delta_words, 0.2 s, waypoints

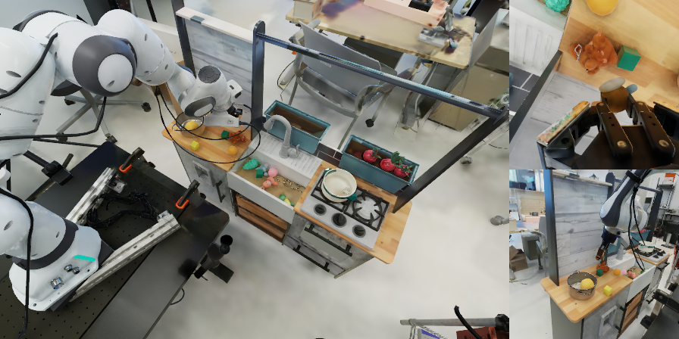R -106 828 771, 11 94 31, -99 8 11, 28. Camera 926, 0 85 53, 100 0 0

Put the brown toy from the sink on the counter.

R right 5 down 58 away 25 cw 1 tipright 1 close 28
